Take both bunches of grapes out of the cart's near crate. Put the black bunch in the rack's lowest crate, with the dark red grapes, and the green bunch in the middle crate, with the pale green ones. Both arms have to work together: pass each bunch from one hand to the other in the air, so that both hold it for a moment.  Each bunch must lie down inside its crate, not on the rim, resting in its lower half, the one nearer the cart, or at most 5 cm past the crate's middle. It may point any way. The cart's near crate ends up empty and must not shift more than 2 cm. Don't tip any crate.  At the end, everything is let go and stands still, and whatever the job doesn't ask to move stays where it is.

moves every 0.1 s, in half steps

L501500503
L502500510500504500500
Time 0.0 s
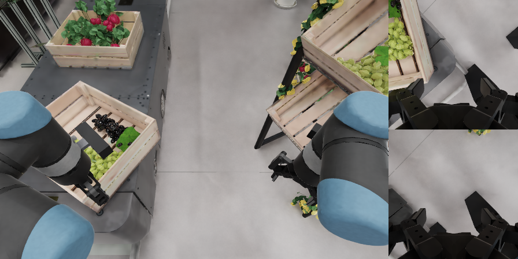C555 R561632296499600497575499434085 L438632298501600499574498433085

L502498523501510498500
L501498538501516498500
L501498556504524497500
L500498572504532497500
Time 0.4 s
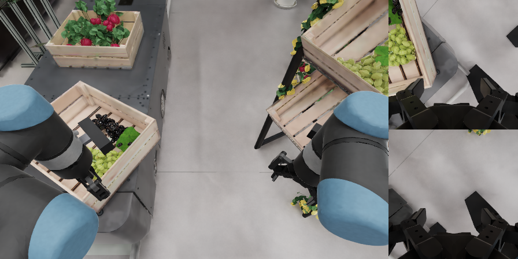C555 R561632296499600497575499434085 L438631302502600500570498428085

L498500589506538496500
L495504603506544496500
L489508618506548496500
L483512630508552497500
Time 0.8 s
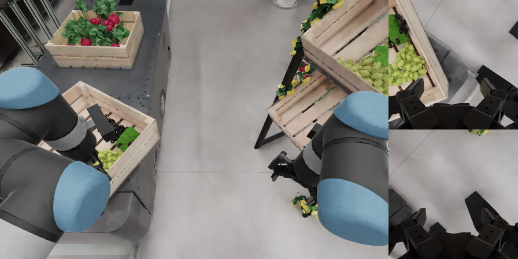C555 R561632296499600497575499434085 L438631314504600502556500417085

L476518640508556497500
L469526650510560498500
L461534655510564498500
L452542660512564499500
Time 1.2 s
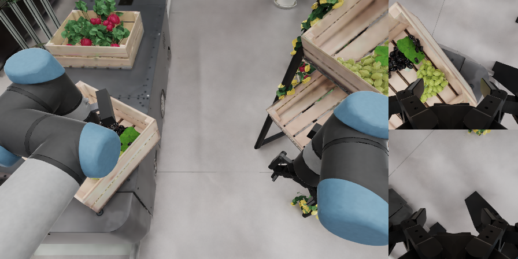C555 R561632296499600497575499434085 L435634331505600505534503406085

L443550662511566501500
L435556660513566502500
L427562656513566502500
L421568651514564503500
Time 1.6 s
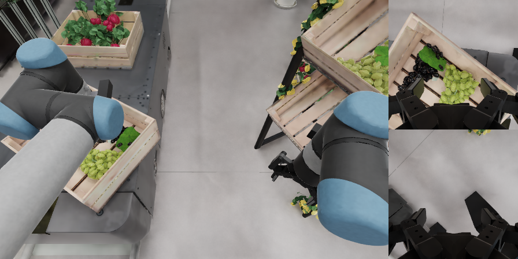C555 R561632296499600497575499434085 L428640351507599508507508401085

L416574643513562505500
L414576634513558505500
L412578624511554505500
L414576611511550505500
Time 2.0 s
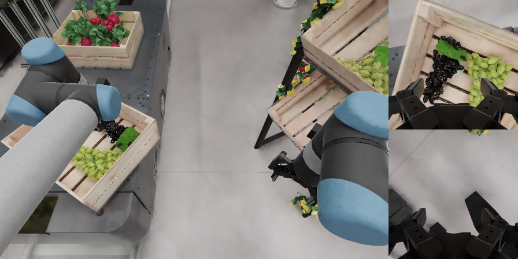C555 R561632296499600497575499434085 L418648367507599512482513403085

L417572597511546505500
L424568583508540506500
L434560568506534505500
L444550552504528505500
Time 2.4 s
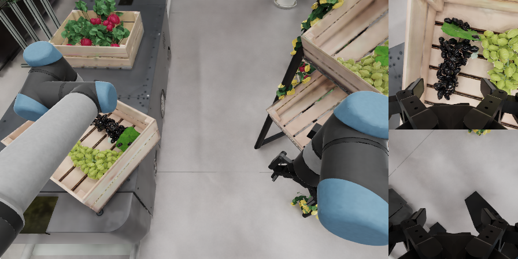C555 R561632296499600497575499434085 L409656378507599515465516408085

L459538537504520502500
L473526522502512501500
L483516512502508501500
L490510506
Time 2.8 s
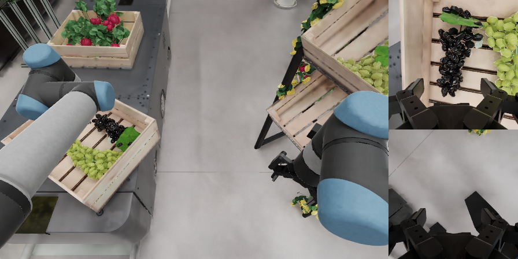C555 R561632296499600497575499434085 L405659381508598516458517411085

L495506502
L496504500
L497504501
hold
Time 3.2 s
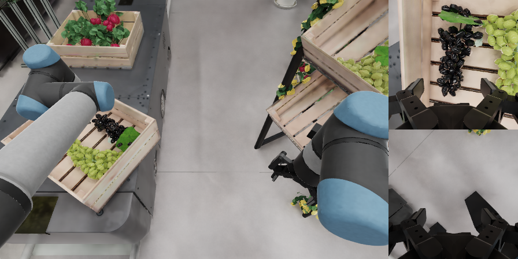C555 R561632296499600497575499434085 L405660382508598516458518411085

hold
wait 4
R498498513507502499500 L502504501
R494496524516504499500 L502510501
R491494536523506498500 L504516502
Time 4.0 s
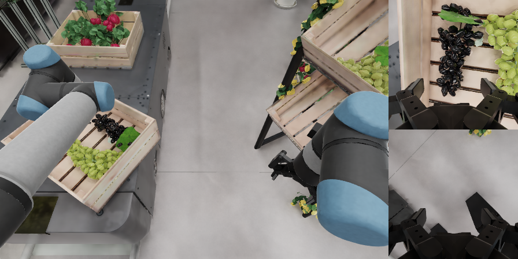C555 R560632298499600500575500433085 L405660382507598516458518411085

R491494540527508500500 L504518500
R489494544530508499500 L504522500
R488492546531508500500 L505526498
R487492547531508500500 L507528499
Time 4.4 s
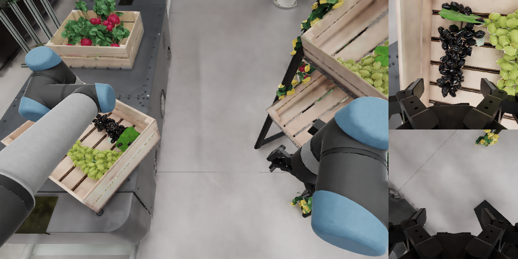C555 R559631303500599512572508431085 L405662382507598516458518411085

R487492547531506500500 L507528499498502499500
R487492547531506500500 L507528499
R487492547531506500500 L509528500
R487492547533506501500 L509528500498504499500
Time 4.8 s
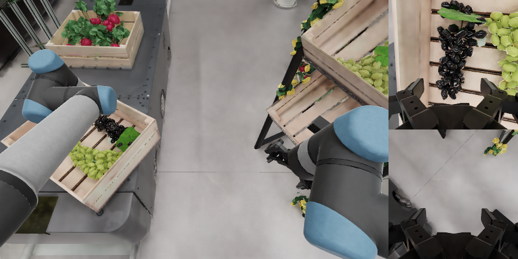C555 R558631308500597523571516431085 L405664383508598516458518411085

R487492547530506502500 L509528500
R487490547532506503500 L510528498
R487490547532504503500 L510528498
R487490547532504503500 L510528498
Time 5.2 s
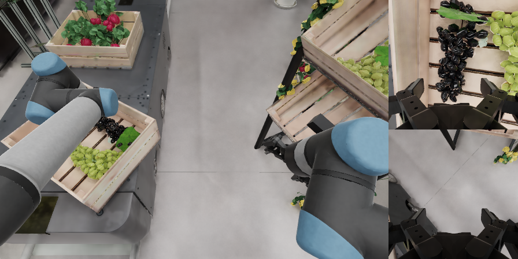C555 R557629315500593537568527432085 L405667383508598516457518411085

R487490547532504503500 L510528498499504502500
R487490547532504503500 L510528498
R487490547532502503500 L510530498
R486490549532502503500 L508530497
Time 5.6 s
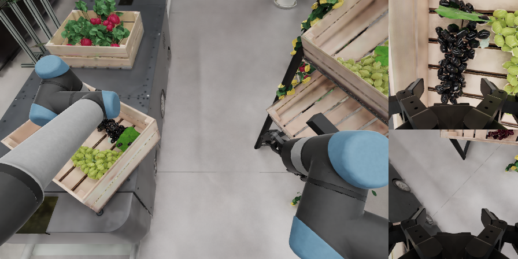C555 R556628320500588548567535435085 L406669384508598516456518412085

R486492549532502503500 L507530499
R486492549532502503500 L507528499
R486492549532500503500 L507528499
R486492549531500505500 L507528499498504499500
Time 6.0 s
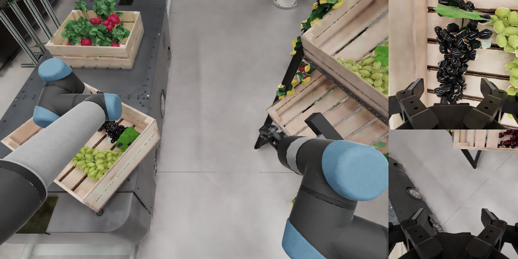C555 R554627326499579561566546441085 L406672384508598516456518412085

R487492547531500505500 L508528497
R488496537523500503500 L508524497
R489496535521500504500 L508522497
R488496532521498504500 L508522497
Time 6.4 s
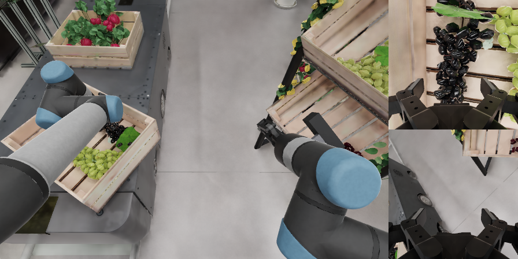C555 R553626331498573568565553446085 L407674384508598516455518412085

R490496533521498504500 L508520497
R491496531521498504500 L508520497
R492496529519498503500 L508520497
R493498528517498502500 L508520497
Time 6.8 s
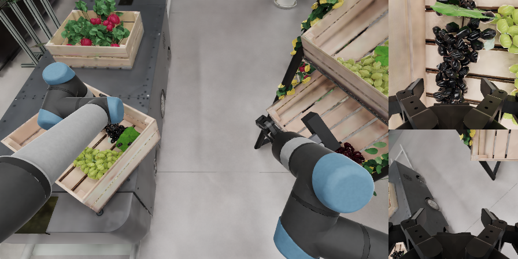C555 R552625335497567574565558451085 L407676384508598516455518412085

R493498523514500503500 L508518497
R494500521513498502500 L506516496
R493500519513498502500 L506514496
R494500517513498502500 L506514496
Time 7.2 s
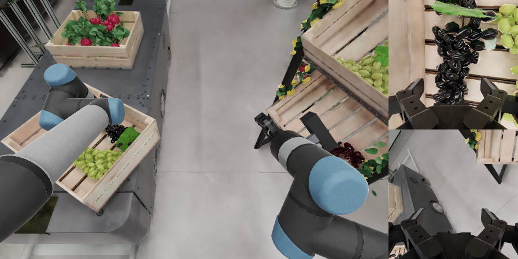C555 R552624338496561579565562455085 L407677385508598516455518412085

R494500517511498501500 L506514496500502500500
R495500515510500503500 L506514496
R495500515508500502500 L506514496
R494500512508500502500 L506512496
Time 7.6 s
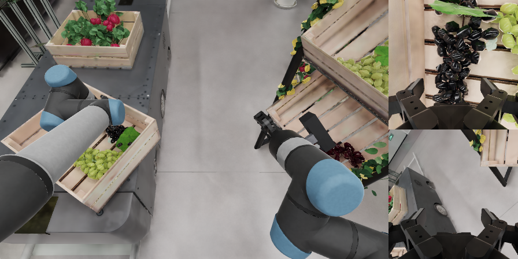C555 R551624340496558582564564458085 L407678385508598516455518413085

R495500511506498501500 L506512496
R495500511506498501500 L507510495
R495502509 L507510495
R495502509506498501500 L507510495
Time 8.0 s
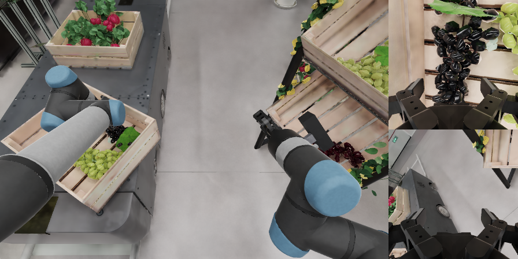C555 R551624341495555583564565460085 L407679385508598516455518413085

R495502509 L506510496
R495502509 L506510496
R496502507505500503500 L505508498
R496500507 L504506497497502501500
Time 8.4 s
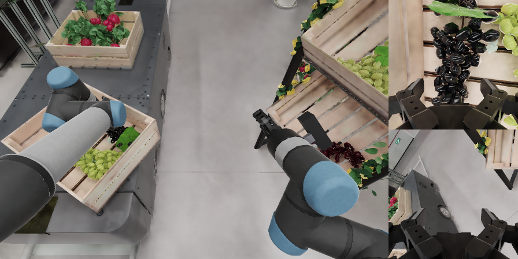C555 R550624342495554584564566462085 L408680384508598516454518413085

R496500507505500503500 L503506499
R496500507 L503506499
R495502509504498500500 L502504501
R496502507
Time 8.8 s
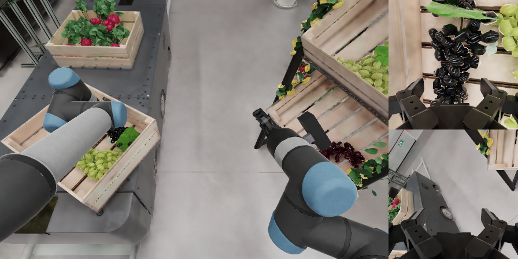C555 R550623343494552585564568463085 L408681384508599515454517413085

R497502505
R496502503
R497502501 L499496502
hold
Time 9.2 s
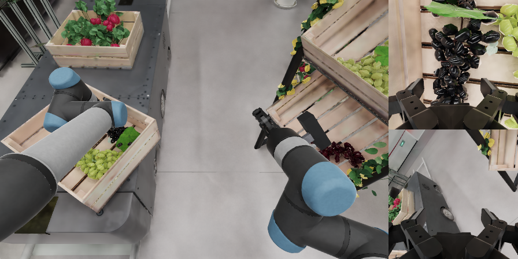C555 R550623344494551586564568464085 L408681384508599515454517413085

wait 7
R497498501506500501500 L501510503
R495496502508498502500 L503522504
R492494503513498502500 L504534506
R489492504514496503500 L504546506
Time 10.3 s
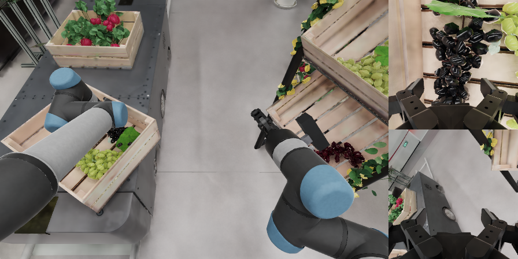C555 R549623344493549587564569467085 L408682385508599515454517413085

R489490504517496502500 L504552506
R491490504517496502500 L504556505
R492490503517496502500 L504558505
R492490503517498502500 L505560503
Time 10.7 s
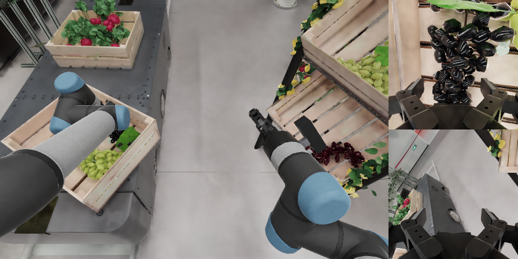C555 R547622344491543590565571472085 L409687386508598516454517413085

R495492502513498502500 L504548502
R497494501508500502500 L504546500
R502496501 L504544500
L503538499
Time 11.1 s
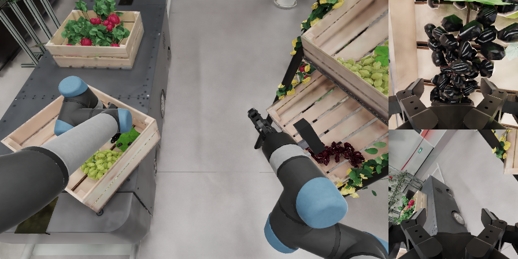C555 R546621344490538592564573477085 L409692387508598516454518413085

R504498502 L503534499
R504500502 L501528498500500500460
L502522496500500500460
L500516496498500499460
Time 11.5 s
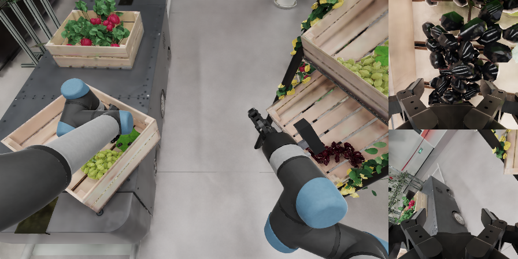C555 R546621345490538592564573477085 L409694387508598516454518413076

L500514496
L500512496498500499460
L501512494498500499460
L501514494498500499460
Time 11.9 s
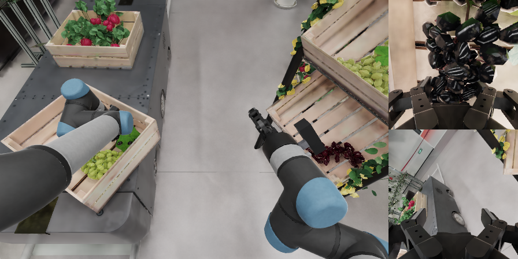C555 R547621345490538592564573476085 L410694387508598516454518413060

L501514494498500499460
L501514494
L501514494
L501512494
L501512494
R490492502511496501500 L499500493
R482484504523492503500 L499490493
R476480503529490504500 L500480491
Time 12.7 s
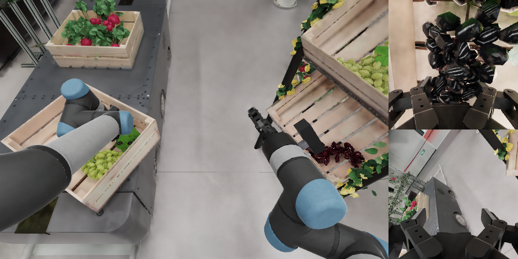C555 R546620345489535593564574480085 L410694387508598516454518413060

R469476504537488503500 L499470493
R466476505541486503500 L498462495
R467476503541486503500 L497458496
R464476504541484503500 L497456496
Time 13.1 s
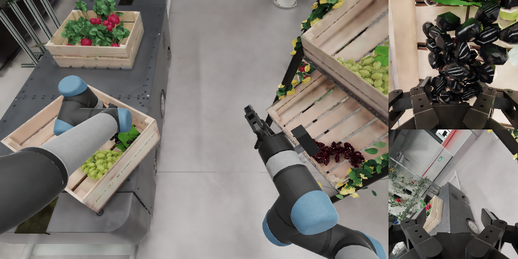C555 R542617346483519597564577496085 L410690386508598515453517413060

R462476503541482503500 L497452496
R465478502539482502500 L497454496
R462476503539480502500 L496452498
R462474503540478500500 L496450498
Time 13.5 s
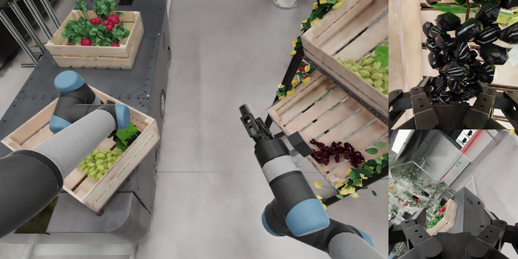C555 R538614347476502597563577514085 L410685386508598515453517413060

R464476504538480499500 L496452498
R462474503539478498500 L496452498
R462474503540478496500 L495452497
R462474503538478497500 L495454497
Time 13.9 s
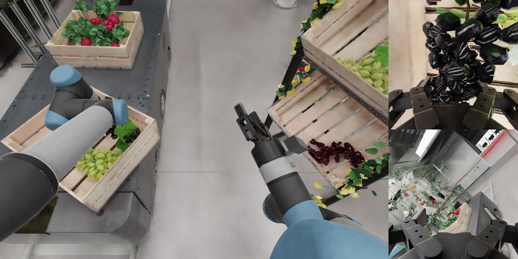C555 R534610347468486594561572532085 L410679386508598515453517413060

R461474502538476495500 L495452497
R458474503539474493500 L495450497
R460476504537474494500 L495452497
R458476503536474491500 L495452497
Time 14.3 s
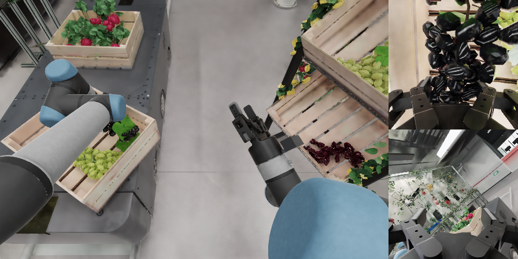C555 R529607348458473587559564549085 L409674385508598515453517413060

R458474503537474490500 L495452497
R458476503535474489500 L496452498
R458474503536474487500 L496452498
R456474502534474486500 L496452498
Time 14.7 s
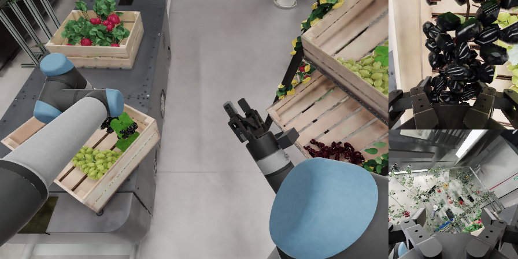C555 R525604348449463578556555562085 L409669385508598515453517413060

R458476503532474485500 L495452497
R456476502533474483500 L495452497
R455476504534474481500 L495452497
R455476504532476481500 L495452497
